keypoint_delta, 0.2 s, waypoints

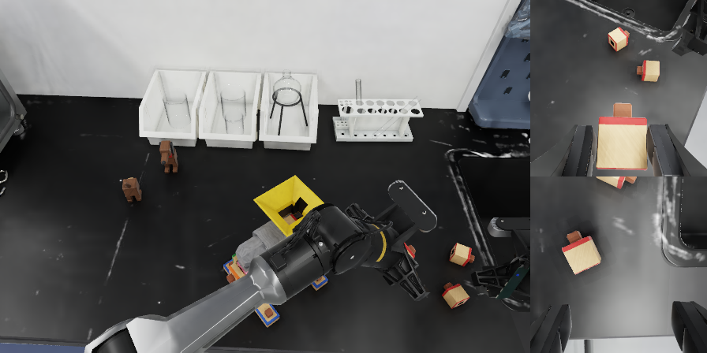R 421 637 286, 6 98 19, 100 -6 1, 60. L 213 538 300, 62 72 31, 45 1 -90, 31. Camera 766, 0 76 65, 100 0 0

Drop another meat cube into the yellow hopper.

R491511514493503480501502496 L480473506491493533518494477
